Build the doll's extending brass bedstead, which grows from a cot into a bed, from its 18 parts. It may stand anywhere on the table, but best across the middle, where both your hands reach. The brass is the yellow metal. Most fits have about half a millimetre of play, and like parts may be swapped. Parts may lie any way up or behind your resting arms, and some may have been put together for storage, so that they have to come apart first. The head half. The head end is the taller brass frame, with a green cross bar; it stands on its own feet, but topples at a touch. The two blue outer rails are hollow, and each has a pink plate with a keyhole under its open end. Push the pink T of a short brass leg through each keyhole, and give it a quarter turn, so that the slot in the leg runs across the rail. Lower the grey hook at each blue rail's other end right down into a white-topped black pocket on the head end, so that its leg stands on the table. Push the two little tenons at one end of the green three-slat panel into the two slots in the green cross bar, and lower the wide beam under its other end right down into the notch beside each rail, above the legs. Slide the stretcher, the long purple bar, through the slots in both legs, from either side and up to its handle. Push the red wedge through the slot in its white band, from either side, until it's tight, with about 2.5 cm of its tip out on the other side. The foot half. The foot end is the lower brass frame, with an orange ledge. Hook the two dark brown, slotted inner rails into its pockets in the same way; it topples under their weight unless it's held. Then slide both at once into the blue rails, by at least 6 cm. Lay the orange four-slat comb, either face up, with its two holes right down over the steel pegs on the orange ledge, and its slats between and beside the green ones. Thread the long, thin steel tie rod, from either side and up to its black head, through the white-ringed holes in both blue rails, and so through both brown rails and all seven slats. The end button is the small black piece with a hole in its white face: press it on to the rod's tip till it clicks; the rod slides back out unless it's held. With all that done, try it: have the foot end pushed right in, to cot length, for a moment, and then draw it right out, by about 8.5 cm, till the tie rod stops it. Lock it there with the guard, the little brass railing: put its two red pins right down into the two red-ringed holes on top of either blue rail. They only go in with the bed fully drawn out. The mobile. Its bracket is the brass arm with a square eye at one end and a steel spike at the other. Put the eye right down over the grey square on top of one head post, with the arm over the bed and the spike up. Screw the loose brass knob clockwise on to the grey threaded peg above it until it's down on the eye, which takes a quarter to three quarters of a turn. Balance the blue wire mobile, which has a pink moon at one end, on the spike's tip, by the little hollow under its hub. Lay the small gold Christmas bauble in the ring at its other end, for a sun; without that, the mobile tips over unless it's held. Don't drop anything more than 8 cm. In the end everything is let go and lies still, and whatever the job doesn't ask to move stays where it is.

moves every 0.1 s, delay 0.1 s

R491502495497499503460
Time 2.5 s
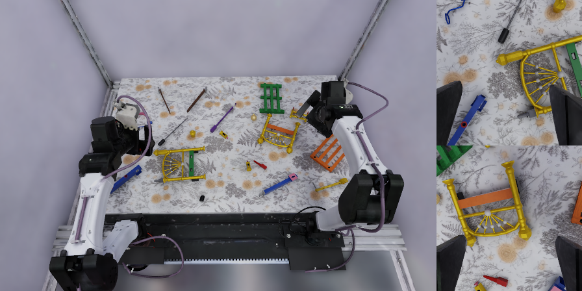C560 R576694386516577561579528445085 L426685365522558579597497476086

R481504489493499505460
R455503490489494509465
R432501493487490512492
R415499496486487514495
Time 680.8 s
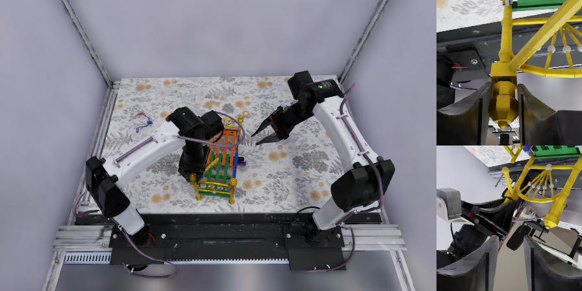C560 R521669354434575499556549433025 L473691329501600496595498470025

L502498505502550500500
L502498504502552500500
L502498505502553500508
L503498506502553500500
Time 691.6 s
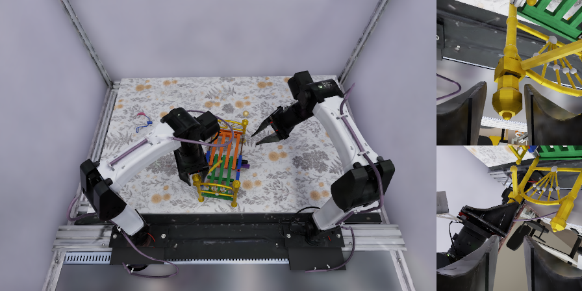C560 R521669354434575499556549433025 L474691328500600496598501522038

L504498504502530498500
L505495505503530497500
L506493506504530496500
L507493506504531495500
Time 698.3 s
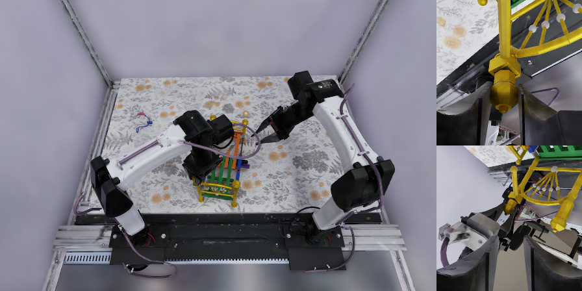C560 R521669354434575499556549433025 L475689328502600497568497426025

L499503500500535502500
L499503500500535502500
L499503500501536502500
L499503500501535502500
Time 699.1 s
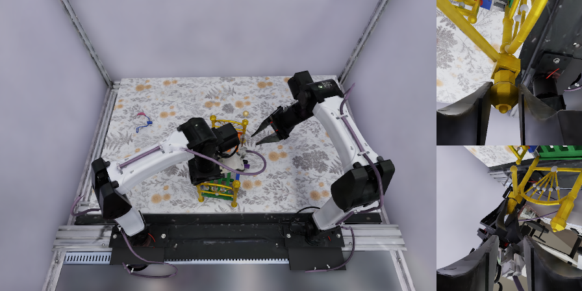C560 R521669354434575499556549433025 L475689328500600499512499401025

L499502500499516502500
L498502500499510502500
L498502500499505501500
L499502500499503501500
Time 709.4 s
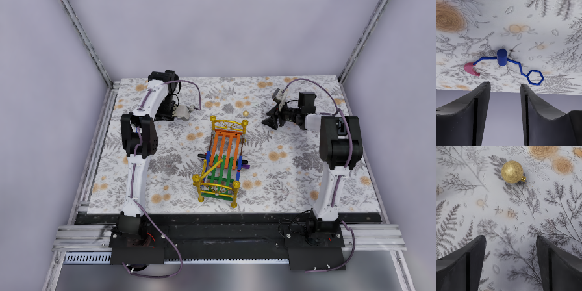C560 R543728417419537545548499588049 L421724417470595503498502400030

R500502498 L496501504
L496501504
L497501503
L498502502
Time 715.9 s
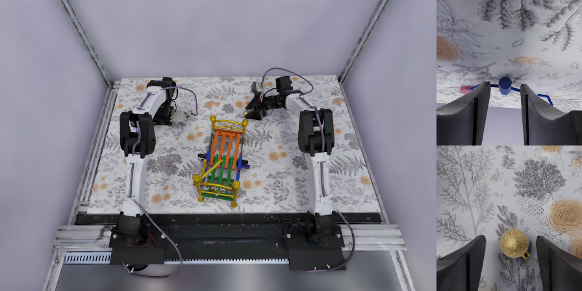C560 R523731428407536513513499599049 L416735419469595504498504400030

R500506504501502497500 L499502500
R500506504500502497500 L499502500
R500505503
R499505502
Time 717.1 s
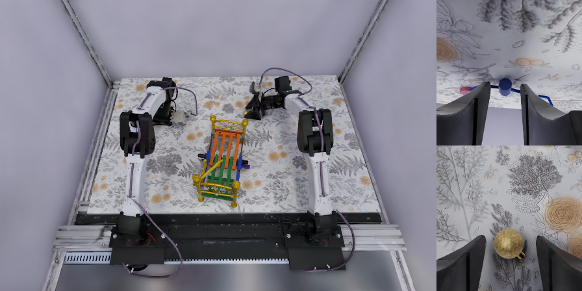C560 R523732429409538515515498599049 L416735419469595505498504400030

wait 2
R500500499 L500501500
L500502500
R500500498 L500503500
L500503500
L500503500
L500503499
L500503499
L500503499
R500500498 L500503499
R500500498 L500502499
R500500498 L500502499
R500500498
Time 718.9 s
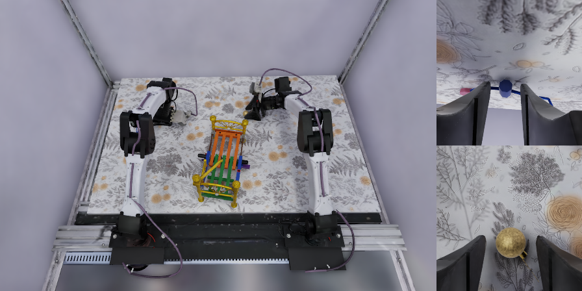C560 R523733428409538515515498599049 L416736419469595505498504400030

R500497500
R500498500
R500497500
R500497500 L500502500
R500498500 L500502500
R500498500 L499503500
R500498500 L500503500
R500498500 L500503500
R500498500 L500502500
R500498500
R500497500
R500497500
R500498500
R500498501
R500497501
R500497501
R500497501
R500497501
R500497501
R500497501501500500460 L499501500500500501470
R500497501501500500460 L500501500500500501470
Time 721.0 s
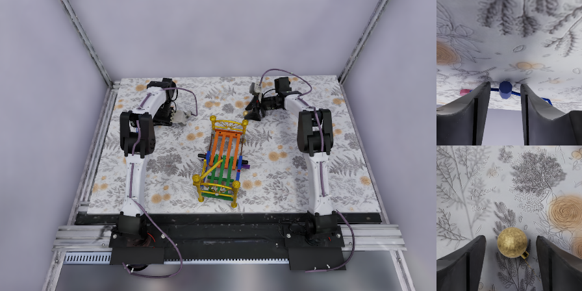C560 R523733428409538514515499599039 L416736419469595505498504400020

R500497501501500500461 L500501500500500500480
R500498501501500500474 L500500500500500500489
R500498501501500500474 L500500500500500500489
R500498501501500500474 L500500500500500500489
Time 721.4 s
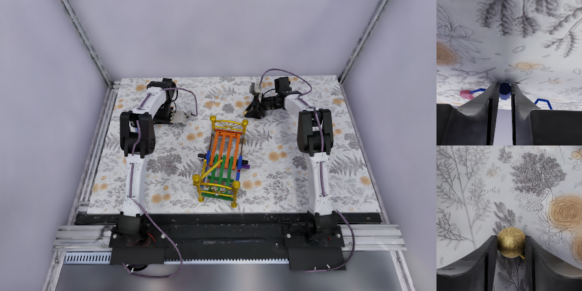C560 R523733428409538514515499599027 L416736419469595505498504400012

hold
hold
hold
hold
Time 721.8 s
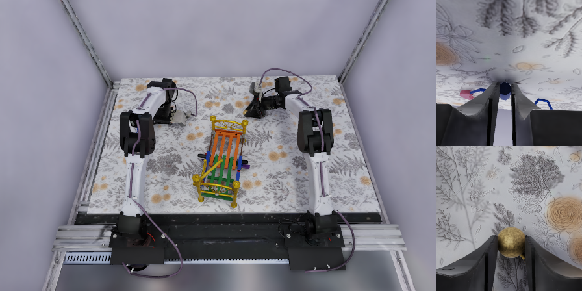C560 R523732428409538515515498599027 L416736419469595505498504400012

hold
R500499498499500500490 L500498497499500500490
R500497497497500500490 L500495494497500500490
R499486498498501500490 L506488495499500494490
R499476500498502500490 L513480497500499488490
R495467501499504500490 L522472497503496478490
R491462501499505500490 L530463496505494469490
R484465500499505500490 L541456497508492461490
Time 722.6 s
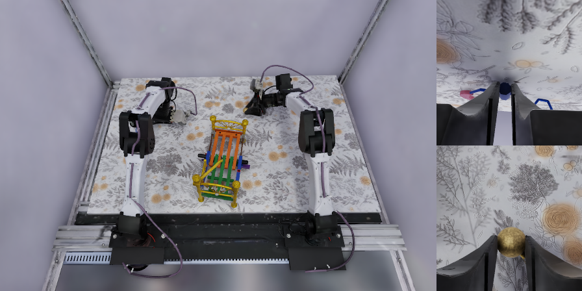C560 R522724429408537517517497599027 L417735418477597504501505400012

R479472498498506499490 L551450499509491458490
R475484497496506498490 L559448504511490457490
R474491498495507497490 L565449508511490457490
R474494501496508497490 L571450514512490457490
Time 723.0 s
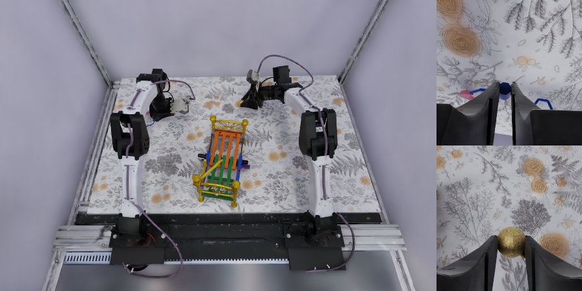C560 R513713427408535518518497598027 L431726418514598511515509401012

R474494503497509497490 L574449520513491456490
R474495505498508497490 L578446527515491456490
R474496506499508498490 L581444530516491455490
R482500507499506498490 L584444531516493456490
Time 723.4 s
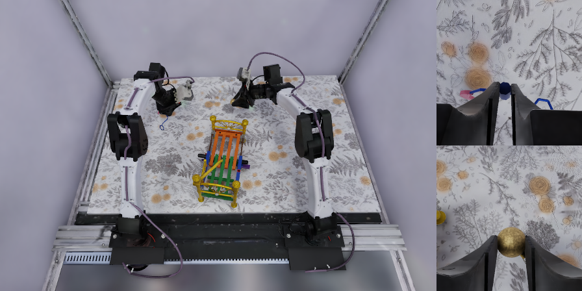C560 R506710426409536520521498598027 L444721423541589521529510405012

R489501508500506498490 L586443531516494456490
R497502509500505498490 L583443531516495457490
R500502510501505498490 L577443530516496459490
R502502510501505498490 L570442528516496461490
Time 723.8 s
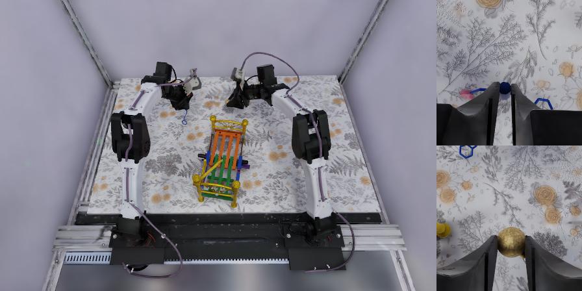C560 R502710425409537520522500598027 L466718431566568533542504409012

R502502510501505498490 L564440527517497463490
R502502510501504498490 L559440524517497465490
R502502510501504498490 L556440522516498466490
R501501509501504498490 L556449518514499472490
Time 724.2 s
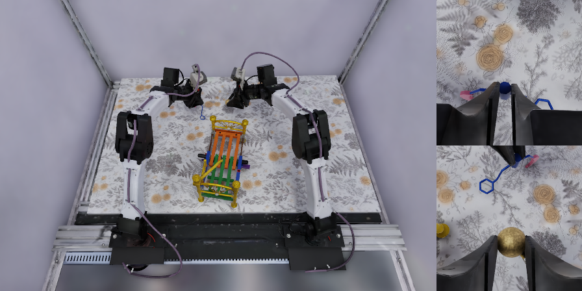C560 R503710426410537522523499597027 L478716436576549542549499413012

R501501507501503499490 L556459515511500476490
R500502505 L548469510509503483490
R499503502 L540483507506504488490
R499504501 L526489505505504493490
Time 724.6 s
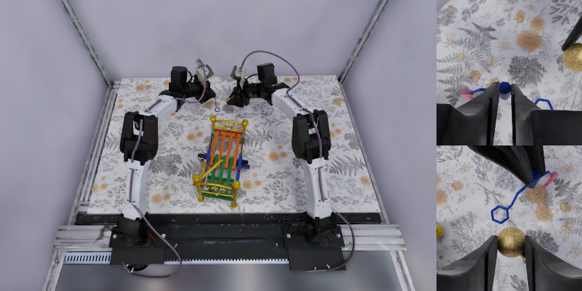C560 R503709428411538525526498597027 L492712438582535545550495413012

R499504500 L517483506506503494490
R499504499 L512473508508503495490
R499504499 L511468508509502495490
R499505499 L510469508509502495490
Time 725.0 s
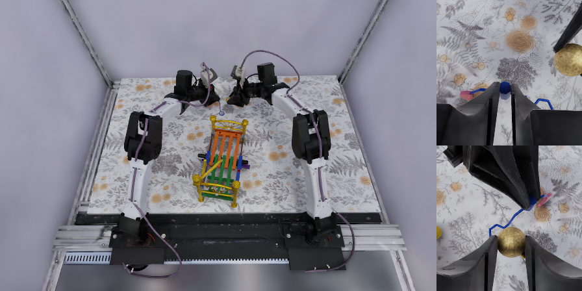C560 R503709428411538525526497596027 L493714438583535544549494413012

R499504499 L510472507508503495490
R499504499 L508474507508502496490
R499505499 L506481504506502497490
R499504499 L504492500502502498490
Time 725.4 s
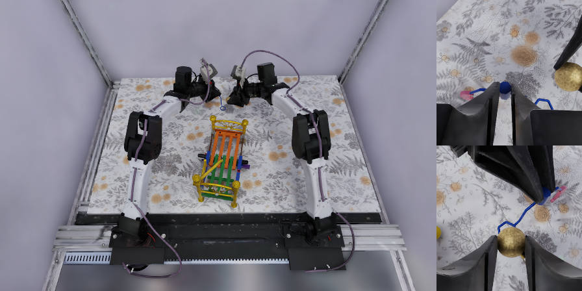C560 R503709428411538525526497596027 L494707441584528547549499413012

R499504499 L502500498
R499504499 L501502497
R499503499 L500502498
L500503499
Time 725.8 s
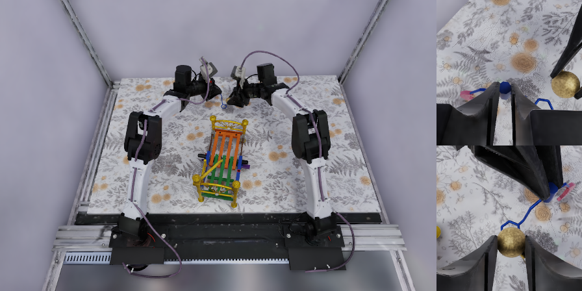C560 R503710428411538525526498597027 L495706440585527545548498412012

L500503499
L499503500
L499503499
L499502500
L499502500
L499502500
L499503500
R499500500 L500502500
R495503501 L500502500
R492505502
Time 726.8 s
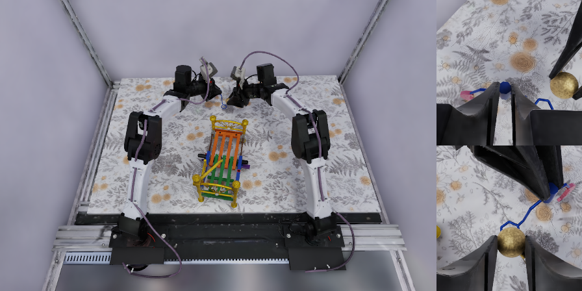C560 R502711428411538525526498597027 L495706440585528545548498412012

R489508502
R489509503
R493506503
R496504505
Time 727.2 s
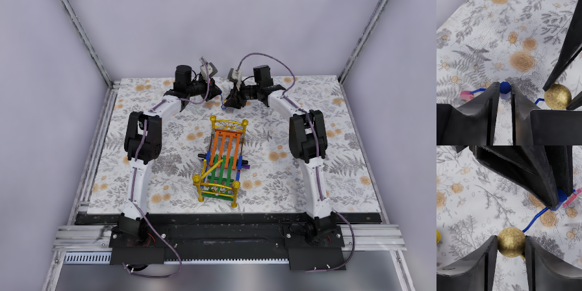C560 R499713428410538523524499597027 L495707440585528545548497412012

R498504505
R498504506
R498507505
R498509504
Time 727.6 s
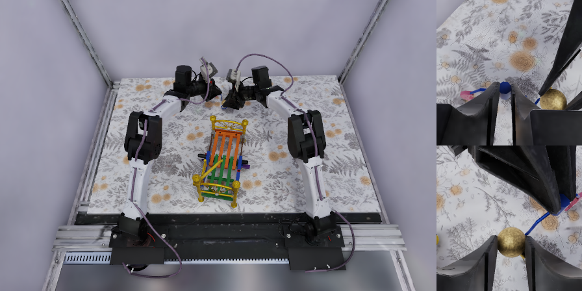C560 R498715428410537523524498597027 L495707440585528545548497412012

R499507504
R500505504
R501503503
R502503503
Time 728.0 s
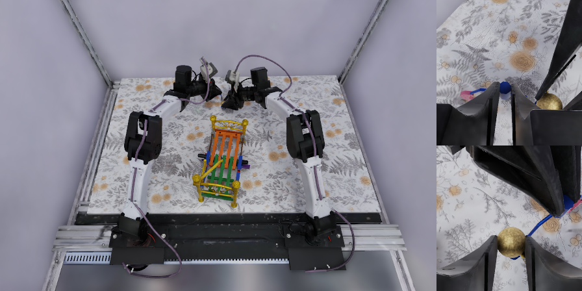C560 R497715428410537523524498597027 L495707440585528545548497412012

R502503503
R502503503
R502503503
R502503502
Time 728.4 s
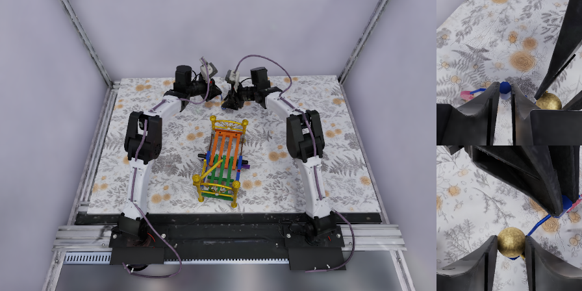C560 R498716429410537524525498597027 L495707440585528545548497412012

R501503502
hold
hold
hold
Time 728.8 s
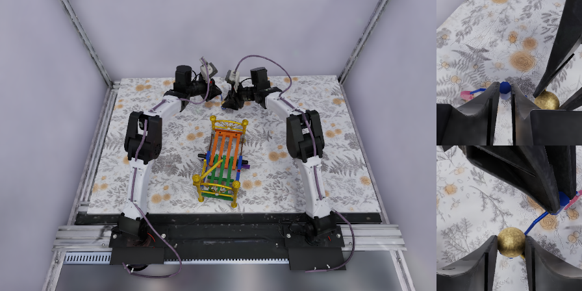C560 R498717429411538525526498597027 L495707440585528545548497412012

hold
R500498500
R500498500
hold
R500499500
R500501500
R500503500
R500505500
R500507499
R500508499
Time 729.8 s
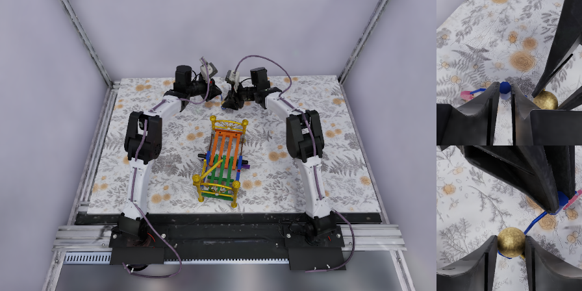C560 R498716430411537525526497597027 L495707440585528545548497412012

R500509498
R501510497
R501510497
R501509497
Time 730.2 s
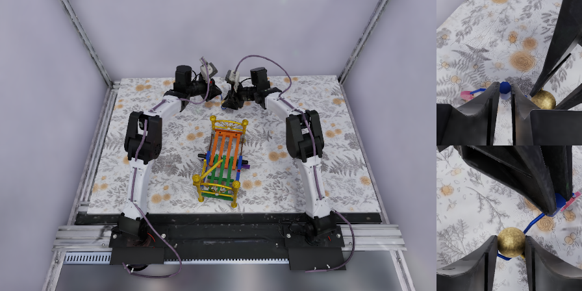C560 R498716430411537525526496597027 L495707440585528545548497412012

R501510496
R501509496
R501508496
R501507497
R501504498
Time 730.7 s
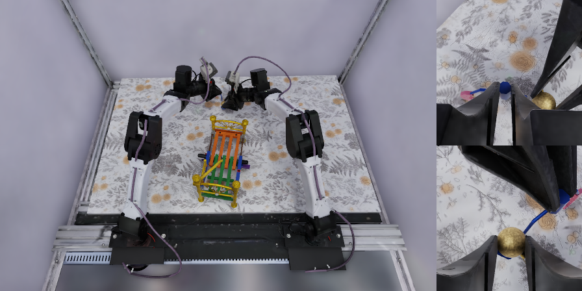C560 R498718429411538525526497597027 L495707440585528545548497412012

R500502499
hold
hold
R500501499500499500506
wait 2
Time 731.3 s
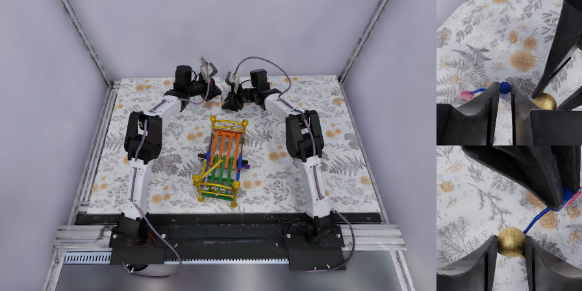C560 R498718429411538525526498597027 L495707440585528545548497412012

hold
hold
R500501499500500500509
hold
hold
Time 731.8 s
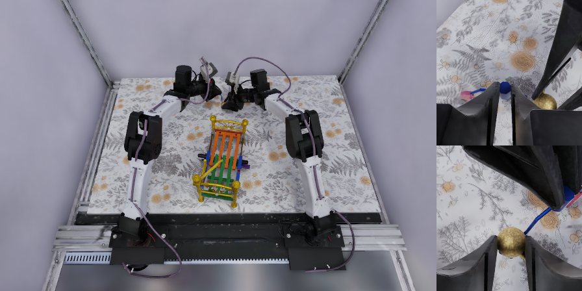C560 R498719429411538524525498597027 L495707440585528545548497412012

hold
hold
R500498500500500500514
hold
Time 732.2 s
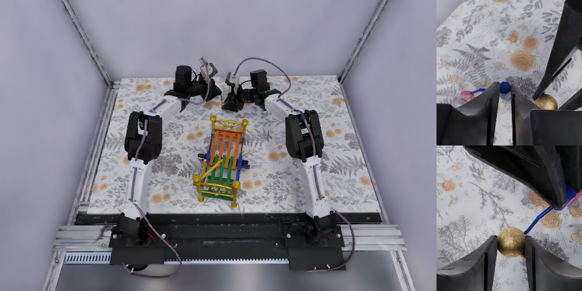C560 R498719429411538524525498597030 L495707440585528545548497412012

R500498501500500500496
R500498501500500500488
R500498500500500500490
R500498501
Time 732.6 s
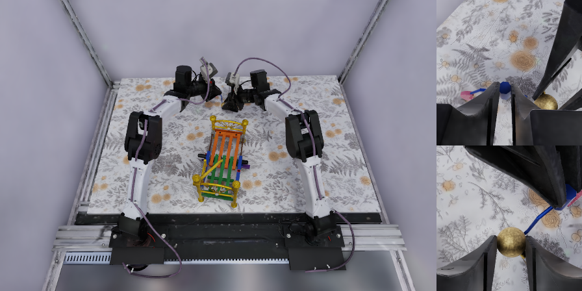C560 R498719429411538524525498597028 L495707440585528545548497412012

R501498501
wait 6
R500498500500500500507
R500498500500500500507
R499498501501500500506
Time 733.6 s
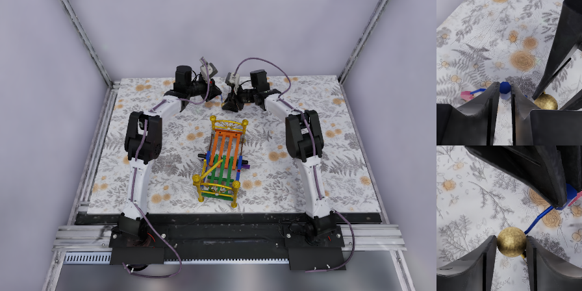C560 R498720428411539524525499597034 L495707440585528545548497412012

R499497502
R499496503
R499496503
R499496503502500500505
R500496503502500500505
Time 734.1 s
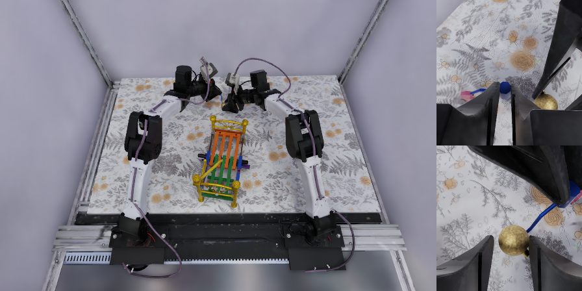C560 R498719429411538524525499597037 L495707440585528545548497412012

R500497502
hold
hold
hold
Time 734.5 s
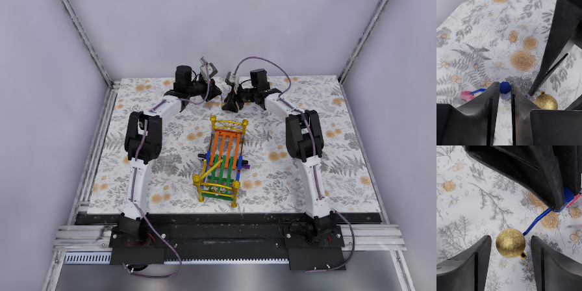C560 R498718429411538524525498597039 L495707440585528545548497412012

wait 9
R504500500
R508500500
R516496497
R521492492
R530488490
R534476489
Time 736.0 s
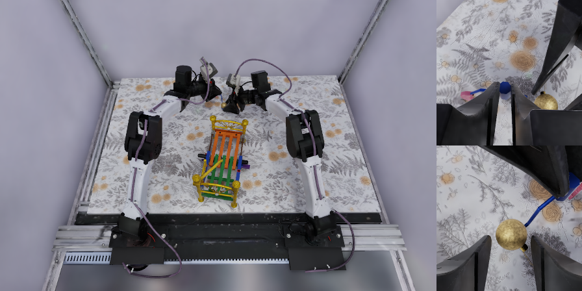C560 R502723428412541524526500597039 L495707440585528545548497412012

R532462488499500502486
R529455486498500503486
R532450477488503504490 L500498499
R538451468477505504500 L500498499
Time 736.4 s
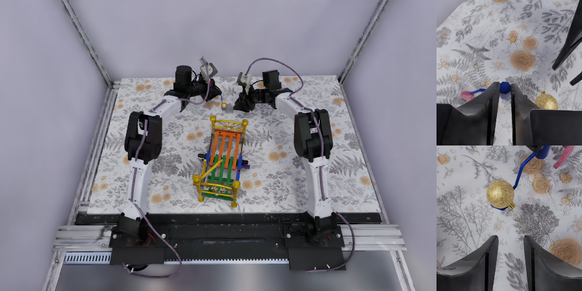C560 R512716428413541526529501596025 L495707440585528545548497412012

R543451456467508504500 L499486497501499500490
R544449449462510504500 L498473494501498500490
R538444441460511505500 L498459488501496500490
R530439434460511505500 L497444482501494500490
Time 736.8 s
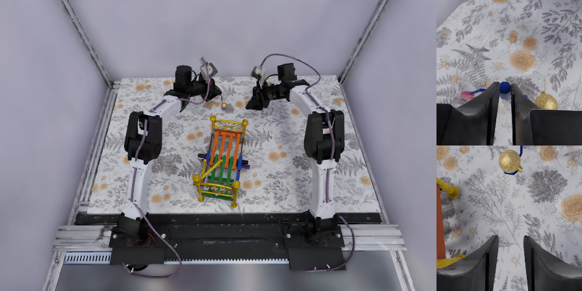C560 R526708418415548523540528587025 L494706440585528545548497412012

R521440427459511506500 L496437474501493500490
R515442423458512506500 L496443466499493500490
R509448422457513506500 L496459460496493500490
R505453421457513506500 L495474458493492501490
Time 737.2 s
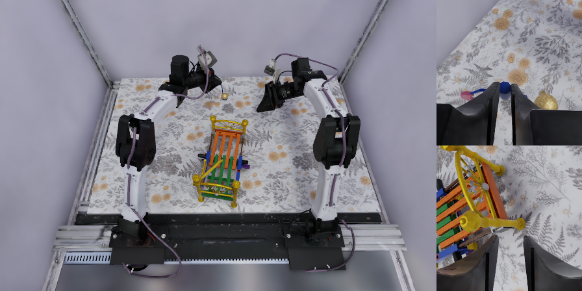C560 R533695402417553516549555568025 L495682433583522550551503414012

R499461421455513506500 L495485456492491502490
R493468421454513506500 L495488454492491502490
R487473426453514506500 L495488451493491502490
R483475430454515506500 L495487450494491501490
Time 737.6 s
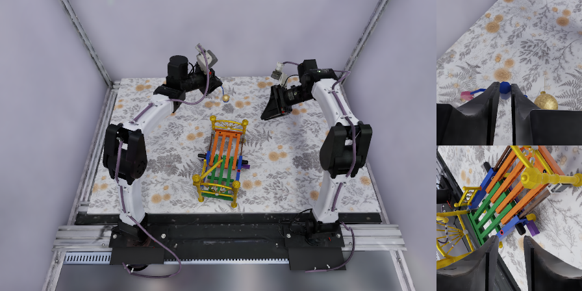C560 R533686383418556507555575537025 L495674419581524553555501416012

R478475437455515506500 L495489450495491501490
R472476441456515506500 L495493450495491501490
R468478447456514506500 L495499450495491501490
R467482452455515506500 L494503450494491501490
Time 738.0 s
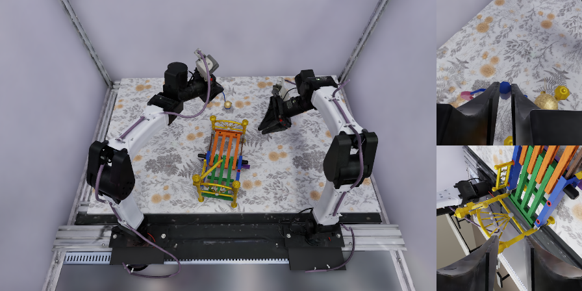C560 R527683368417556497556583498025 L496665403579523557558502418012

R467484462457515506500 L494506450494491502490
R467486469458516506500 L493507450494491502490
R473485478467513505500 L493510450494490502490
R480484485475510505500 L492513451494490502490
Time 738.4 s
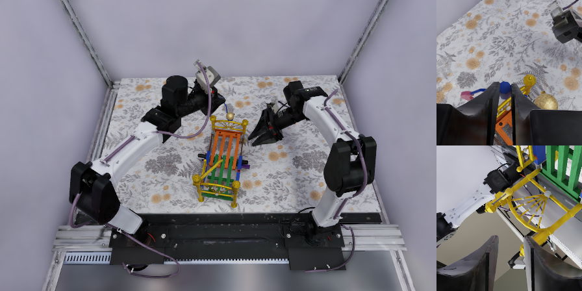C560 R517683359416553488553575461025 L497661385578521558560501420012

R489483491485507505500 L492517452494489502490
R494485493490504504500 L492519453494489503490
R497486491493502504500 L491524454494488503490
R497486491495501504500 L490526455494487503490
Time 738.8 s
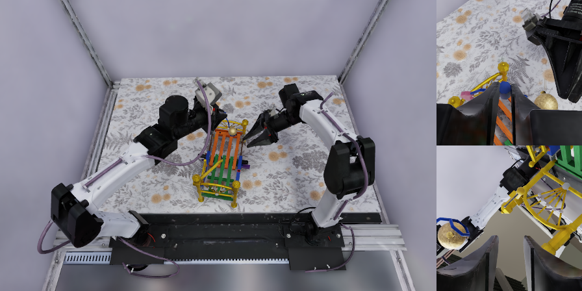C560 R515682359415551488550571451025 L498659368577520561562500421012

R498487490496500504500 L489531458494486504490
R498487490496500504500 L488535462494485504490
R498489491497500503500 L487542471494484504490
R499492492497500502500 L485549478495483504490
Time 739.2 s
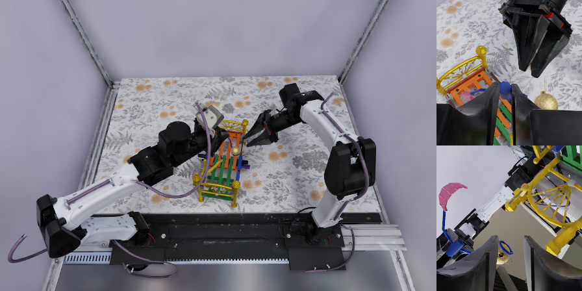C560 R515679358414549488548572450025 L499662351575520563565499424012

R499497494497500501500 L485544491496484504490
R500501497 L487534500497486503490
R500503499 L489518507499488501490
R500502500 L491512509499491500490
